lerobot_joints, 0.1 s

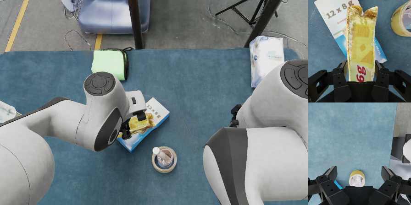R joints 0 -40 1 -153 -1 112 45, 330 -251 308, -2 -3 -100, -100 -1 2, 85. L joints -16 5 -6 -142 -2 147 8, 443 66 121, 0 -2 -100, -96 -28 1, 49. Camera 207 -53 880, 39 2 -92, -2 -100 -3
{"right_j1.pos": -0.4, "right_j2.pos": -39.6, "right_j3.pos": 1.1, "right_j4.pos": -152.5, "right_j5.pos": -1.1, "right_j6.pos": 111.5, "right_j7.pos": 45.2, "right_grip.pos": 100, "left_j1.pos": -15.7, "left_j2.pos": 4.8, "left_j3.pos": -6.2, "left_j4.pos": -141.8, "left_j5.pos": -1.7, "left_j6.pos": 147.1, "left_j7.pos": 8.3, "left_grip.pos": 58}

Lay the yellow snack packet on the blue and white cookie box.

{"right_j1.pos": -0.4, "right_j2.pos": -39.6, "right_j3.pos": 1.1, "right_j4.pos": -152.5, "right_j5.pos": -1.1, "right_j6.pos": 111.5, "right_j7.pos": 45.2, "right_grip.pos": 100, "left_j1.pos": -18.5, "left_j2.pos": 8.1, "left_j3.pos": -5.8, "left_j4.pos": -136.7, "left_j5.pos": 1.5, "left_j6.pos": 144.7, "left_j7.pos": -10.8, "left_grip.pos": 58}
